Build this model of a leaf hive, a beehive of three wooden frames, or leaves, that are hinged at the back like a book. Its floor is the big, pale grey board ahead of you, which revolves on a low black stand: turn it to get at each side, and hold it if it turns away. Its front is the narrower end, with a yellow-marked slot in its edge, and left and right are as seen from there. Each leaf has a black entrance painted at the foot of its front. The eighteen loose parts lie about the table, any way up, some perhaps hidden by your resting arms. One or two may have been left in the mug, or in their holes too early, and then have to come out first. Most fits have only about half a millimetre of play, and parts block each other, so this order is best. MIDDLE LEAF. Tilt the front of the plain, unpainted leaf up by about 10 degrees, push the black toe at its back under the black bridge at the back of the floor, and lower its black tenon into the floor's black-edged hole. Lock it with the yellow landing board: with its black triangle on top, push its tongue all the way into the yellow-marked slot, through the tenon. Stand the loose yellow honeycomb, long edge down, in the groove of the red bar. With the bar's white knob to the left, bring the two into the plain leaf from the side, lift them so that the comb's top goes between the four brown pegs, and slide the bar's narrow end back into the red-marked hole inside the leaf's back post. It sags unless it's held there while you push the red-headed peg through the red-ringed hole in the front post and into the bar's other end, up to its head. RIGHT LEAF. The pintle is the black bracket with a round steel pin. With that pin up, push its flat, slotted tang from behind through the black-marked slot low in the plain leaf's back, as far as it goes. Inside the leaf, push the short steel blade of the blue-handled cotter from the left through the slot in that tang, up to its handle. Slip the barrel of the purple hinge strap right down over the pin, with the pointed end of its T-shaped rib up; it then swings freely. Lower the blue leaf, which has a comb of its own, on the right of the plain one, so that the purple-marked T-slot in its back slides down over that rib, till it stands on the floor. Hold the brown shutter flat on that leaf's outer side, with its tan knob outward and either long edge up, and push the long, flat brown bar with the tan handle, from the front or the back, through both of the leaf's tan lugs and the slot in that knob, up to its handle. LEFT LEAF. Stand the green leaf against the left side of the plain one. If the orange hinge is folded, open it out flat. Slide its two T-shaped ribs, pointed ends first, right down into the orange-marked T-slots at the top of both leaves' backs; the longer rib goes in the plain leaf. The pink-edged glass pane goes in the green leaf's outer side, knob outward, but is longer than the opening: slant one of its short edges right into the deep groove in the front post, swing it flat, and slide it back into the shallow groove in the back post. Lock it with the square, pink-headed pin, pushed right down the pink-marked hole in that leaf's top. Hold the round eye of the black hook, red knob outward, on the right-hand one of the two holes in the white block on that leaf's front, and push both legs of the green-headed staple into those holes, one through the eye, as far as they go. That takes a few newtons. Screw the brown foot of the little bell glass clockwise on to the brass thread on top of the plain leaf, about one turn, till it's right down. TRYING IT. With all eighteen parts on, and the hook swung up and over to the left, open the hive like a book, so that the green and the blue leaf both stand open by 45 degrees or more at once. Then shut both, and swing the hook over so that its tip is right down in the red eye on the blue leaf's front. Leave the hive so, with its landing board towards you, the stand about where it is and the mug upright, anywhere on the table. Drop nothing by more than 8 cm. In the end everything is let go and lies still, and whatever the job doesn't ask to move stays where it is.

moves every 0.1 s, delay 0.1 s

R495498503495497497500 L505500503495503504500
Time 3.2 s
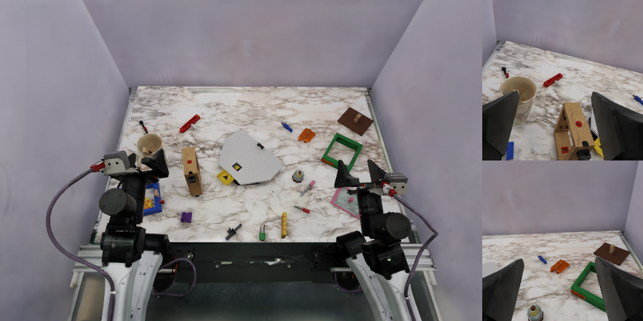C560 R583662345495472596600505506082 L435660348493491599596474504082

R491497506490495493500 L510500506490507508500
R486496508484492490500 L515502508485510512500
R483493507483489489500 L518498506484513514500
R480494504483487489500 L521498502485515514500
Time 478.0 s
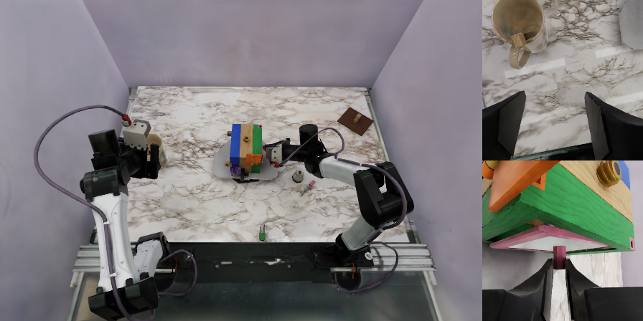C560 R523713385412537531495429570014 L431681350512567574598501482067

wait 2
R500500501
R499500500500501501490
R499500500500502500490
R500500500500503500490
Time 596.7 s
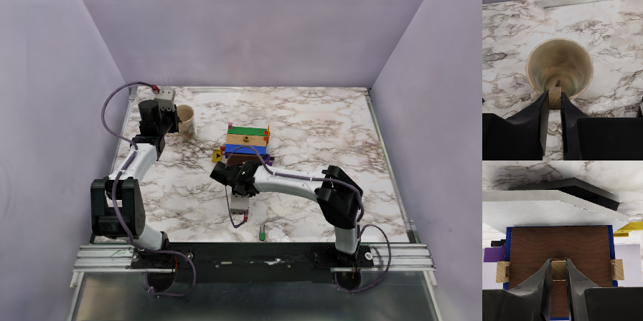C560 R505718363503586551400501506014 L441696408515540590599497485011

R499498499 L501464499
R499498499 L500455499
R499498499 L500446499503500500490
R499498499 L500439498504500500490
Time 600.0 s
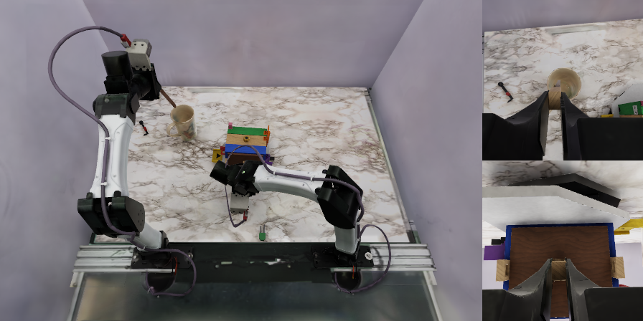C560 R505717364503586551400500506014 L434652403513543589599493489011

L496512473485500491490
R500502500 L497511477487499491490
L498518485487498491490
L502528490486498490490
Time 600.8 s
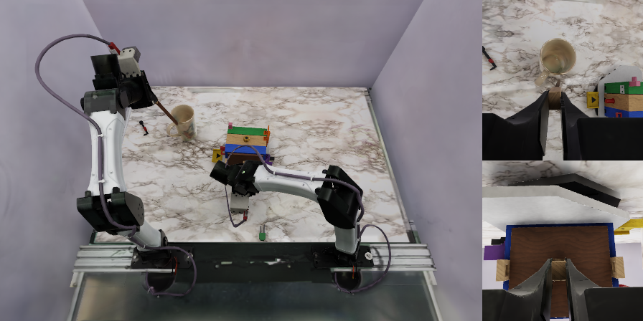C560 R505717364503586551400500506014 L432662397518560578596473498011

L502556485474492482490
L504554483474492482490
L504552481474491481490
L505550479474490481490
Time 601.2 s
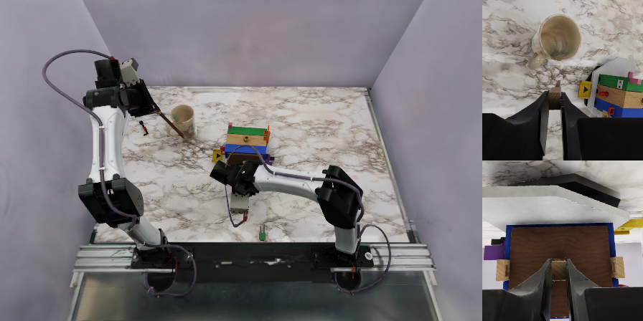C560 R505717364503586551400500506014 L431675396522571567591460513011

L506548478474490481490
L507546477474490481490
L507544476474490481490
L508543474474489481490
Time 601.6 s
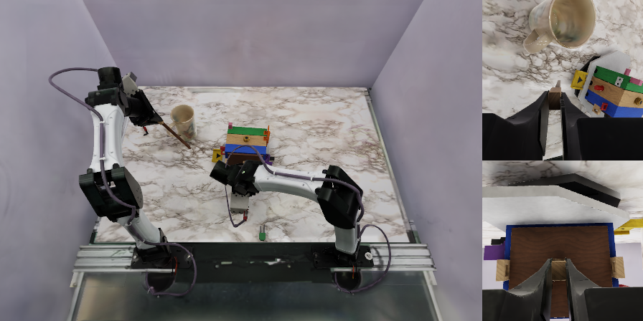C560 R505717364503586551400500506014 L431685393527579555582451530011

L508540473473489482490
L509538472473488482490
L510535472473488482490
L510534471473488481490
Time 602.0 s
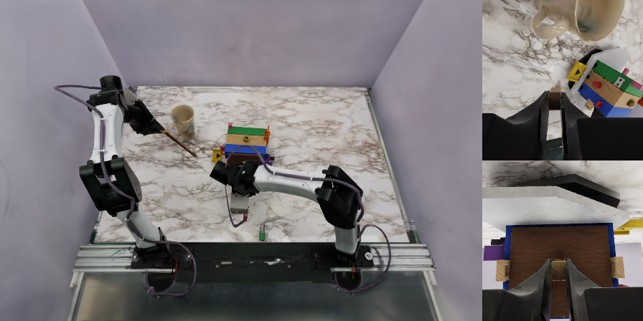C560 R505717364503586551400500506014 L431694390533584543570447548011

L510532470472487481490
L511531469472487481490
L512529469472487481490
L513527468472487481490
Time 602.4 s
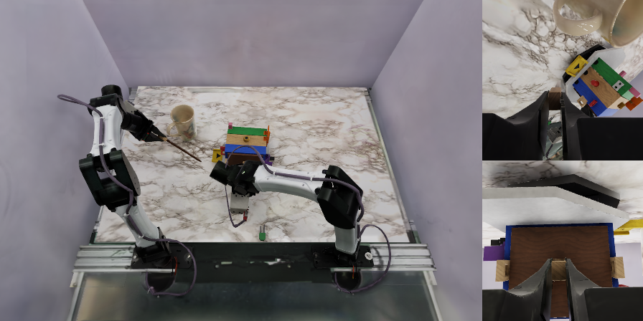C560 R505717364503586551400500506014 L431702386540586532556450566011

L513524469471487481490
L513522468471486481490
L514520468470486481490
L515518467470486481490
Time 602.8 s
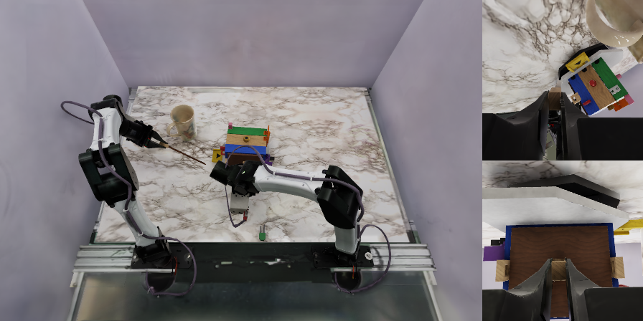C560 R505718364503586551400500506014 L431708383547585521540457581011

L515515468470486481490
L515514468470486481490
L515512469469485481490
L515511469469485481490
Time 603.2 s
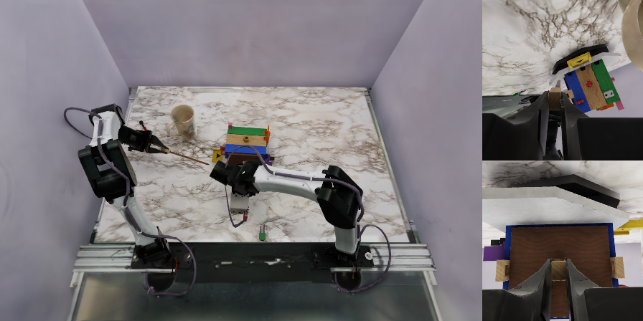C560 R505718364503586551400500506014 L432713379555582512525470592011

L515509470469486482490
L515506471470487483490
L517502474475490485490
L520499475479492487490
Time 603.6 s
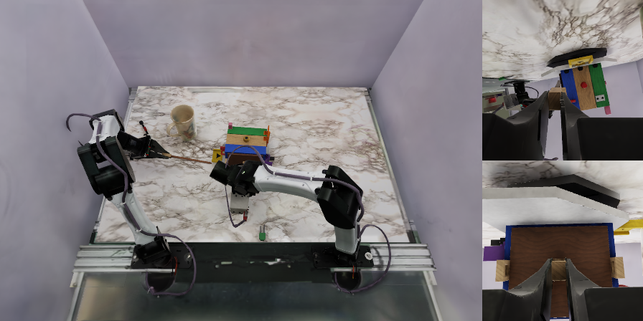C560 R505718364503586551400500506014 L433717376562578505512485598011

L520497477483494489490
L521496479485496490490
L521494481488497492490
L522494482489498492490
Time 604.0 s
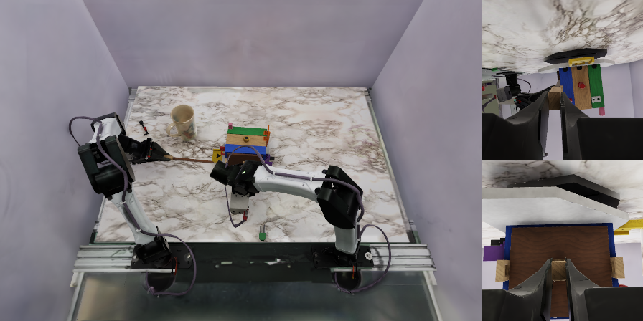C560 R505718364503586551400500506014 L434718375565576503506491599011

L520494482490499493490
L519492484492500493490
L517491484493500494490
L515491484493500494490
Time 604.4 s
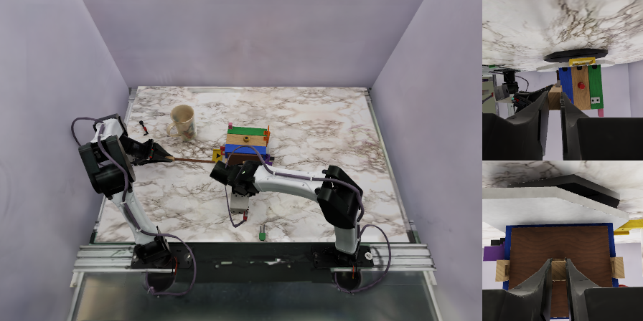C560 R505718364503586551400500506014 L436719374566575502505493600011

L515491484493500494490
L515491484493500494490
L514490485493500495490
L510490488495500496490
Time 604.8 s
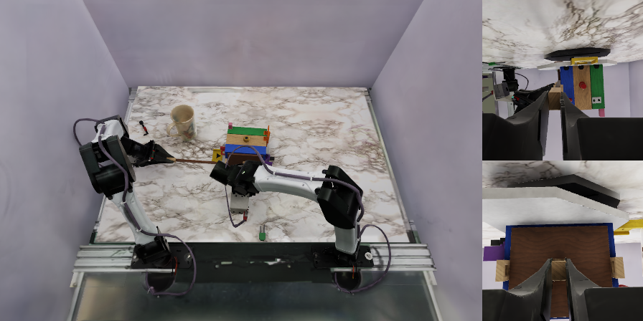C560 R505718364503586551400500506014 L438719372568573499505496600011

L505490492497500498490
L502494495
L500498497
hold
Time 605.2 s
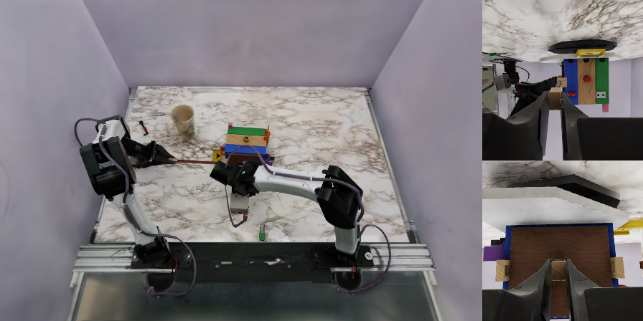C560 R505718364503586551400500506014 L440716370570572498505498600011

L499502500
L499503500
L499503501
L499503501
L499502501
L499502501
L499502501
L499502501
L499502501
L499502501
L499502501
L499502501
L499502501
L499502501
L501501502
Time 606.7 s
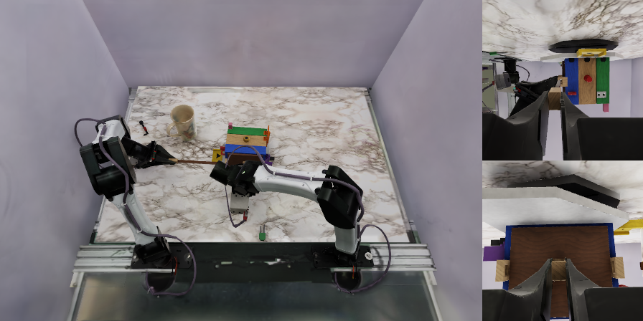C560 R505718364503586551400500506014 L440716370570572498505498600011

L503501503498501500490
L505501504
L507501505497502500490
L508500505
L508499505
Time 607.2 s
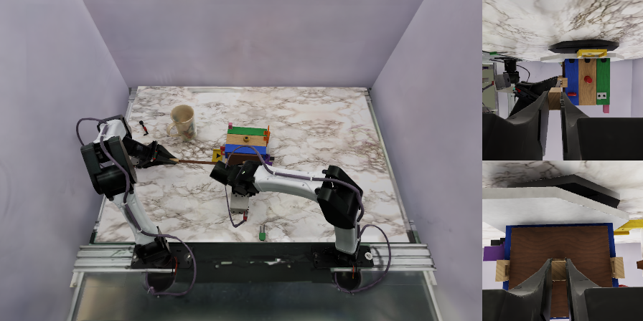C560 R505718364503586551400500506014 L441717371570572496506499600011

L508499503
L508499503
L506499502
L505499502
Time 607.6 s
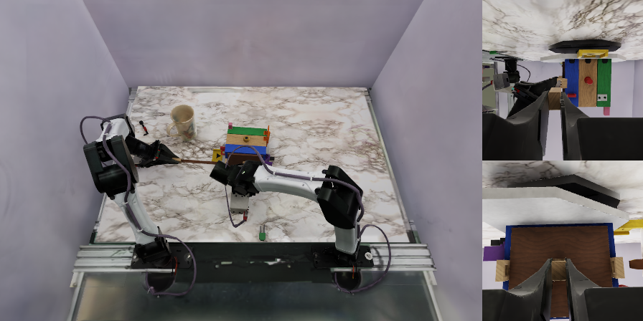C560 R505718364503586551400500506014 L443717371569572494507501600011

L503499502
L502499502
L502499502
L502499502
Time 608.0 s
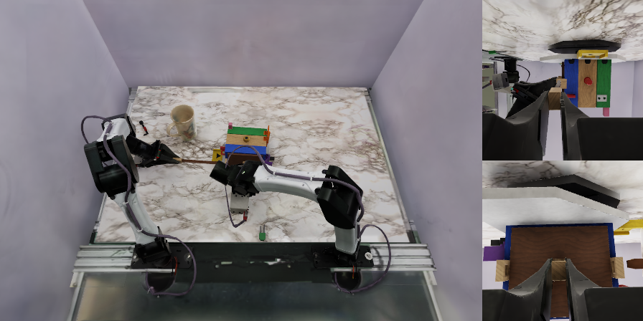C560 R505718364503586551400500506014 L443717371569572494507501600011

L502499501
L502499502
L501499502
L500499502
L500499502
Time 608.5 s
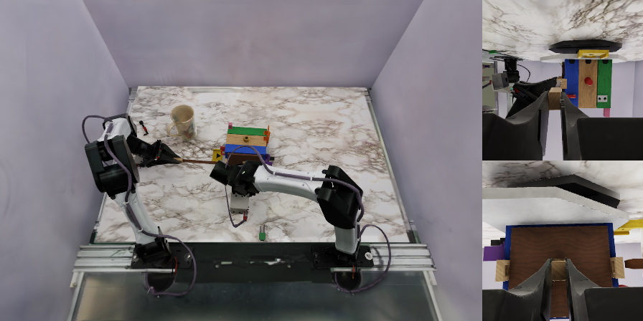C560 R505718364503586551400500506014 L444716372569572494507501600011

hold
hold
L500499501
L500499501
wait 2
L501498500
L502497500
L504497500500499500490
L506497499
L508497499
L508497498
L508497497
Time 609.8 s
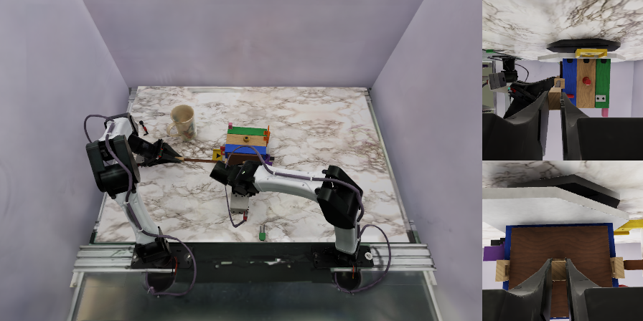C560 R505718364503586551400500506014 L445716372569572494506501600011

L509497496
L500500500
hold
hold
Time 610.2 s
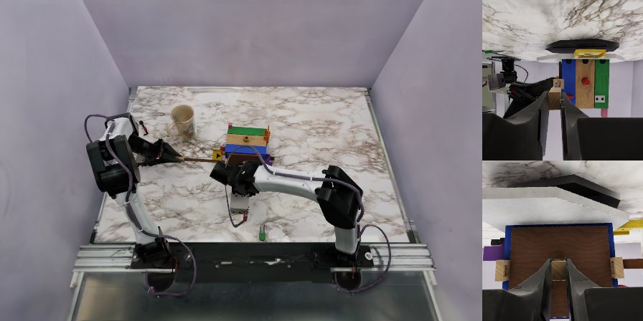C560 R505718364503586551400500506014 L445717373569572495506501600011

hold
L500499499
L499499498
L498498497
L498497496
L498497496
L498496495
L498496495
L498496495
L498496495
L498496495
L498496495
L500496495
L500496495
L500497495
L500498496
L500501497
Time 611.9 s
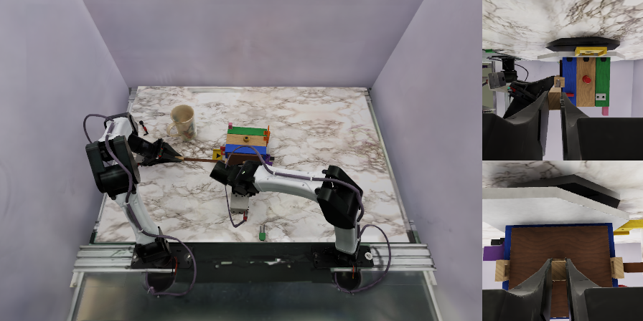C560 R505718364503586551400500506014 L445715372569572495506501600011

L499502499
L499502499
L499502500
L500502500
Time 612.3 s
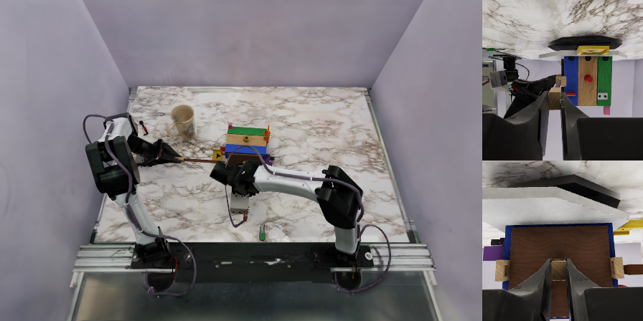C560 R505718364503586551400500506014 L445715371570572494507501600011

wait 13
L500501501
hold
L500501501
hold
L500501501
hold
L499501502
L499501502
L499501502501500501490
L500501502
L500501502
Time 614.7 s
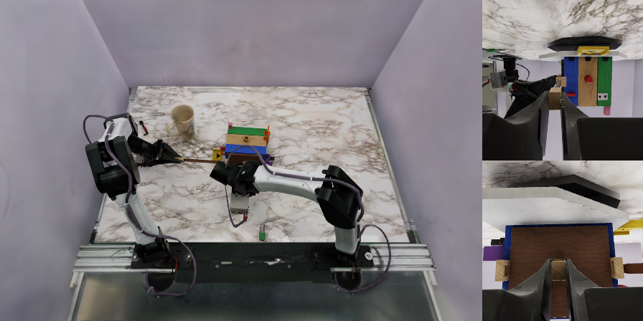C560 R505718364503586551400500506014 L445715372569572495507500600011

L499501502
L500501502
L501501501
L502500501
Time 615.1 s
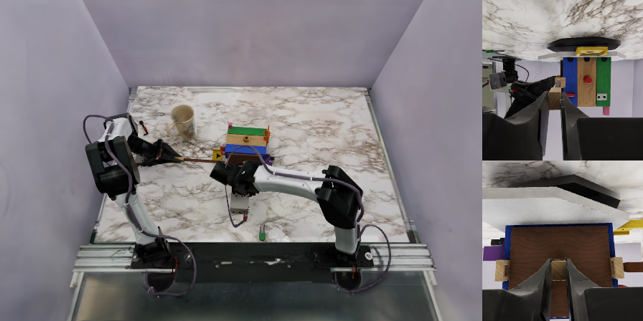C560 R505718364503586551400500506014 L445716372569572496506500600011

L502500500
L503500500
L504500499
L506500499
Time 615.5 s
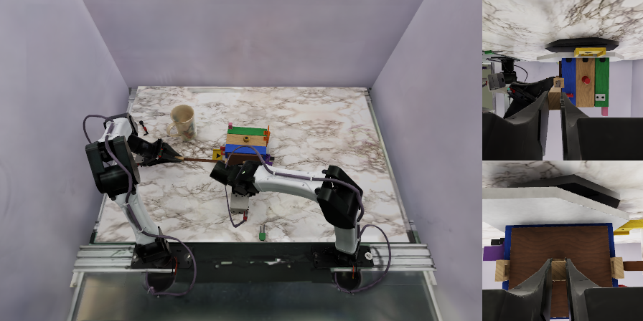C560 R505718364503586551400500506014 L445716372569572496505500600011

L507500498
L508499498
L509499497
L511499496
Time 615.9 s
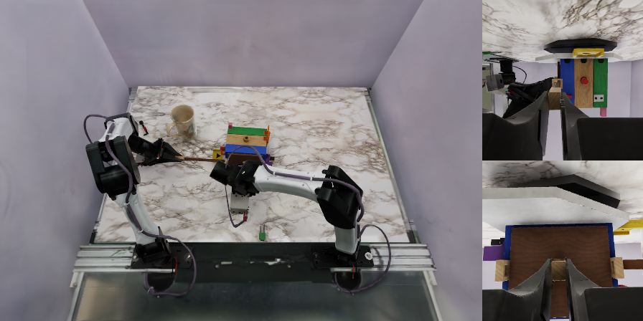C560 R505718364503586551400500506014 L445716373569573497505500600011

L514499495
L514499495
L516497495
L500500500500500500490
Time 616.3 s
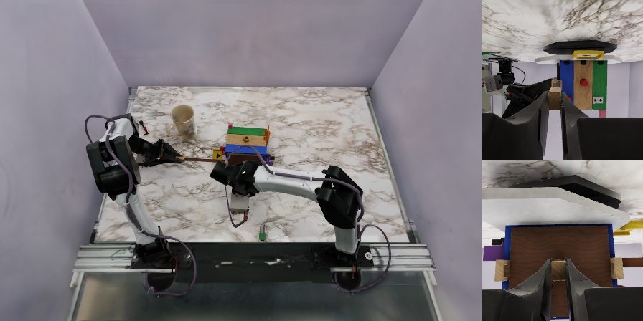C560 R505718363504586551400501506014 L446717373569573497504501600011

hold
L500499500
hold
L501499499
L501499499
L501498498500501499490
L501498497
L502498497
L502497496500502499490
L502497496
L502497495500502498490
L503496495500503498490
L503496494500503498490
L503496494500503498490
L503496494500503498490
L503496494500503498490
L503496494500503498490
L503496495500503498490
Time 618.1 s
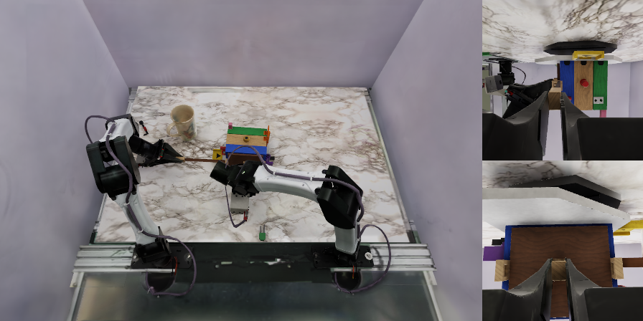C560 R505718363504586551400501506014 L446717373569573497505500600011

L503496495499502498490
L503496496
L503497497
L503497497
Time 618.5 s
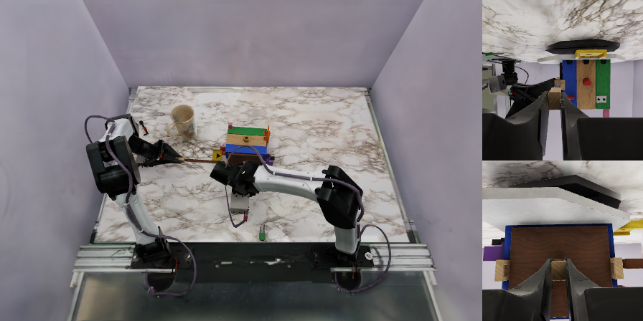C560 R505718363504586551400501506014 L446717372569572496507499600011

L503497498
L503498498
L503498498
L502498498
